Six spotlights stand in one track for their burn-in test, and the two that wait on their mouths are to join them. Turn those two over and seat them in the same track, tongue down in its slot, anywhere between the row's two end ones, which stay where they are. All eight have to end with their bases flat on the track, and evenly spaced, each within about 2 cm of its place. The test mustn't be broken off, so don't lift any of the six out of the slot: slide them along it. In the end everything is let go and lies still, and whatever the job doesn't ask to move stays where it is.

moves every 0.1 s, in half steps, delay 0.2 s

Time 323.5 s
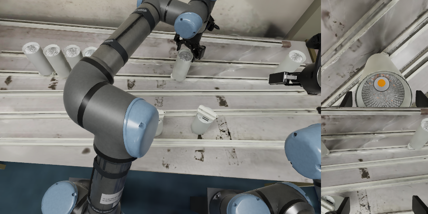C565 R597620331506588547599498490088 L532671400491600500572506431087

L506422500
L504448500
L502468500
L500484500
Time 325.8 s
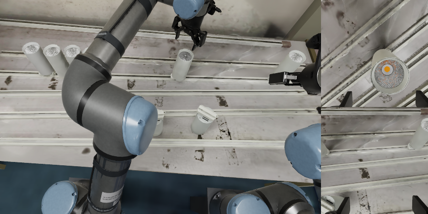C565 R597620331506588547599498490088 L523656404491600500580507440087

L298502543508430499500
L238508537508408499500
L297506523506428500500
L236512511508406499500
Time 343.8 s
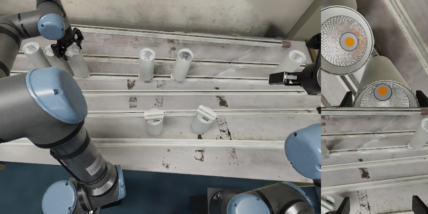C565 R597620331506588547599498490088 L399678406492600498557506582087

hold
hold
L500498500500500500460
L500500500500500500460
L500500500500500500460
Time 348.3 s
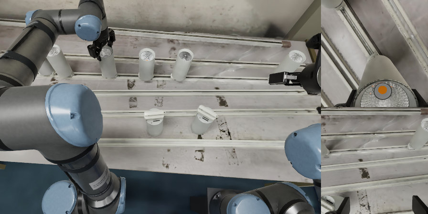C565 R597620331506588547599498490088 L437677404492600499557506582076

L510504499
L510502499
L510502499
L508502501
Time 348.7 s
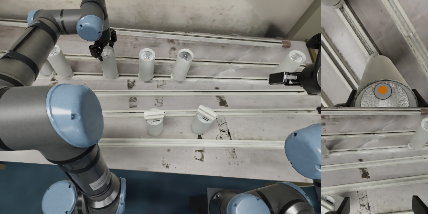C565 R597620331506588547599498490088 L439677404492600499557506582076

L508502501
L508502501
L508502501
L508502501
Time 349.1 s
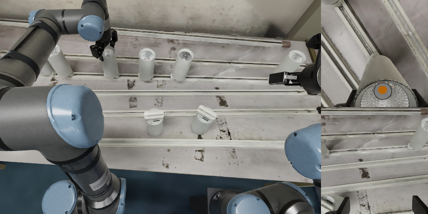C565 R597620331506588547599498490088 L440677404492600499557506582076

L508504501
L508504499
L508504499
L506502500
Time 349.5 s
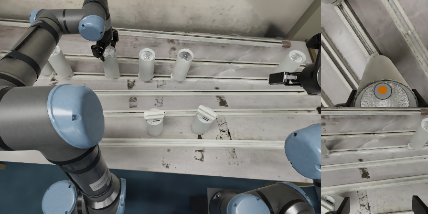C565 R597620331506588547599498490088 L441677404492600499557506582076

L504502500
hold
hold
hold
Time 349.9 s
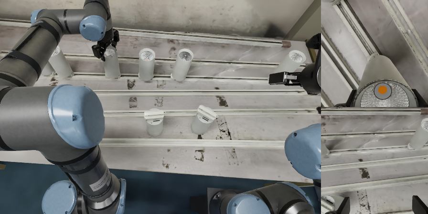C565 R597620331506588547599498490088 L442677404492600499557506582076

hold
L500504502500500500514
L500504502500500500512
L500504502500500500512
L500502502500500500512
L500480502500500500511
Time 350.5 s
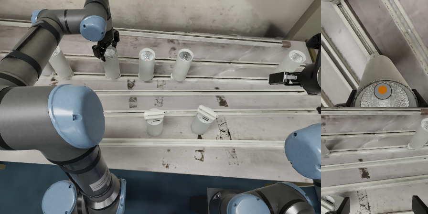C565 R597620331506588547599498490088 L442677404492600498557506582077

L502458500
L506424500
L508396499
L510382499
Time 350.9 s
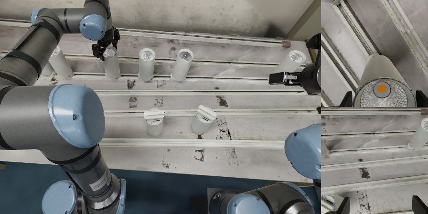C565 R597620331506588547599498490088 L442675404492600498557506582087

L510380499
L508398497
L508416497
L504444498
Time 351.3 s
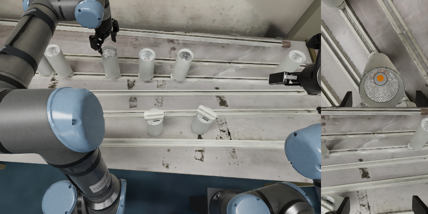C565 R597620331506588547599498490088 L443664405492600498557506582087

L504464498
L502478498
L502488498
L500492498
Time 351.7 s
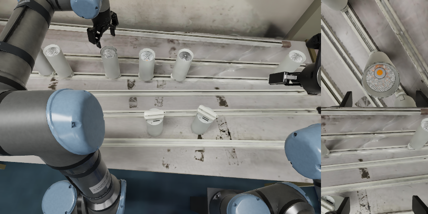C565 R597620331506588547599498490088 L444656405492600498557506582087

L500494498
L500494498
L500496498
hold
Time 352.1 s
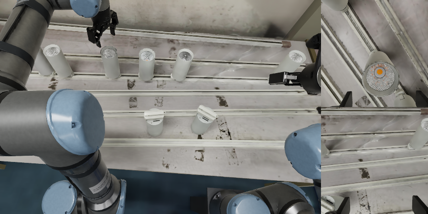C565 R597620331506588547599498490088 L444655405492600498557506582087

hold
hold
hold
hold
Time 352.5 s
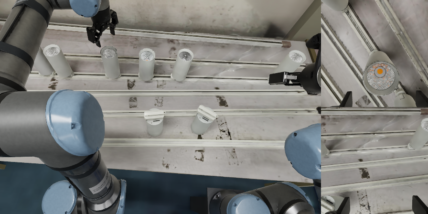C565 R597620331506588547599498490088 L444655404492600498557506582087

L470506506
L397514521
L296526533
L196536536498500498500
L233534527
L299528515
L274530501
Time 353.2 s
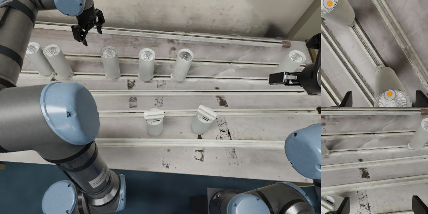C565 R597620331506588547599498490088 L419657409492600498557506582087

L255532488
L295526487
L318524482
L381518486
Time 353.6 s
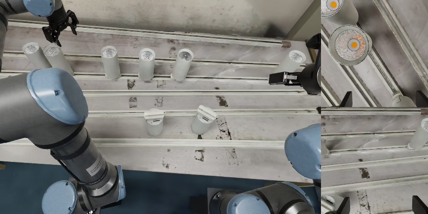C565 R597620331506588547599498490088 L396660409492600498557506582087

L427514489
L460510495
L480508497
L490506499
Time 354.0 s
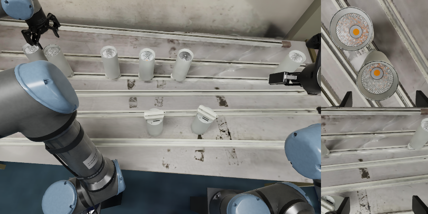C565 R597620331506588547599498490088 L379661407492600498557506582087

L496506500
L498504500
hold
hold
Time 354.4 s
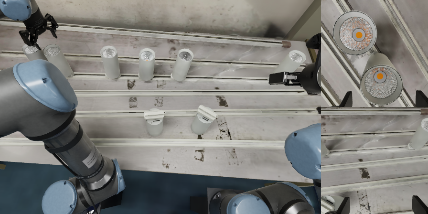C565 R597620331506588547599498490088 L377662407493600498557506582087

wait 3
L498532500
L494590498500500498500
L492620495
L492608495
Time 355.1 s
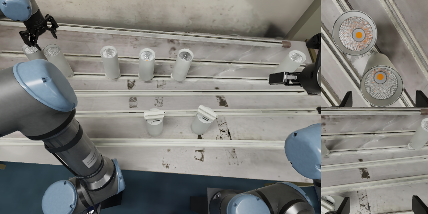C565 R597620331506588547599498490088 L377664407493600497557506582087

L494578494
L496544496
L498522498
L498510498
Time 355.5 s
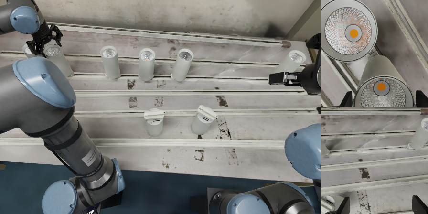C565 R597620331506588547599498490088 L376676406493600497557506582087

hold
hold
hold
L500496500
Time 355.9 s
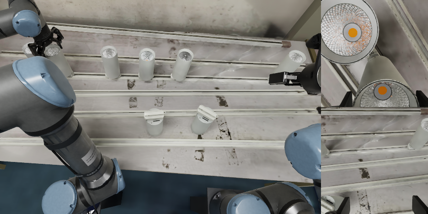C565 R597620331506588547599498490088 L376678406494600497557506582087

L500496500
L502496500
L502496502
L500496502
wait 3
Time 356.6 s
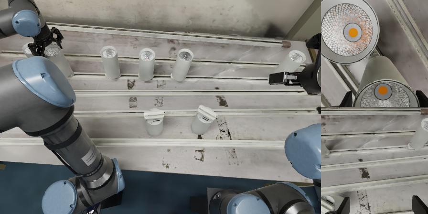C565 R597620331506588547599498490088 L376678406494600497557506582087

hold
hold
L500500500500500500460
L500500500500500500460
L500500500500500500460
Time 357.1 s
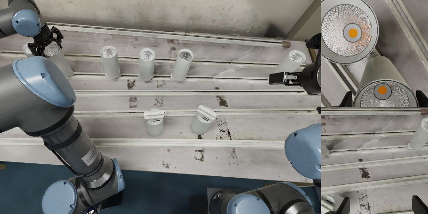C565 R597620331506588547599498490088 L376678406494600497557506582087

L500498500
L500496500500500500460
L500494500500500500460
L512494499500500500460
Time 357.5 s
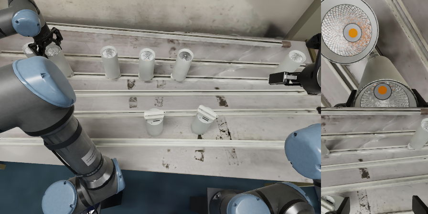C565 R597620331506588547599498490088 L376678406494600497557506582076

L524496498
L536496498
L544498497
L546500497
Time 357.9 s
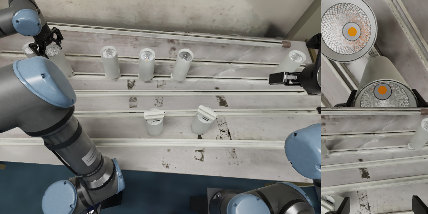C565 R597620331506588547599498490088 L378677406494600497557506582076

L546498497
L544498499
L534498500
L530500498
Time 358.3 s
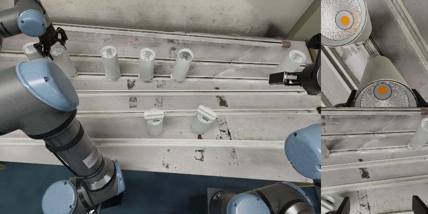C565 R597620331506588547599498490088 L382677406494600497557506582076

L528500498
L528500498
L528498498
L526498498
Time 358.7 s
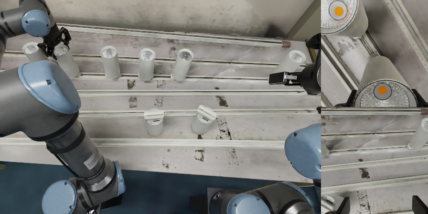C565 R597620331506588547599498490088 L386677406494600497557506582076

L524498498
L522500499
L520500499
L518500499
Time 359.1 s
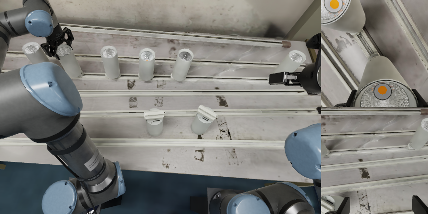C565 R597620331506588547599498490088 L390677406494600497557506582076

L516500499
L514498499
L512498499
L512498499
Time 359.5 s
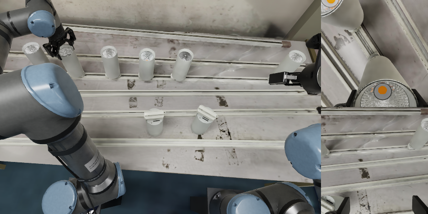C565 R597620331506588547599498490088 L392677406494600497557506582076

L510500499
L510500499
L510500499
L508500499
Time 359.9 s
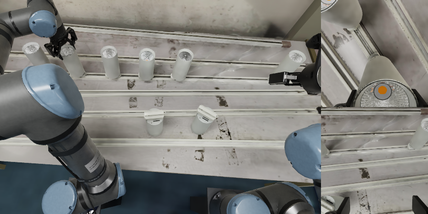C565 R597620331506588547599498490088 L393677406494600497557506582076

L508498499
L508498499
L508498499
L508500499
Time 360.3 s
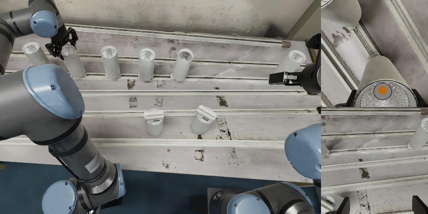C565 R597620331506588547599498490088 L394677406494600497557506582076

L510500497
L510500497
L508500497
L504498500
